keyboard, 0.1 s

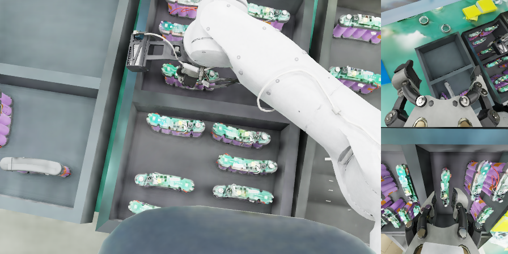R -11 912 278, -23 97 4, 14 -1 99, 38. L -372 683 325, 43 60 67, 85 -3 -53, 121. Camera 1049, 0 98 17, 100 0 0

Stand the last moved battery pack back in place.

R> d1 f6 w1
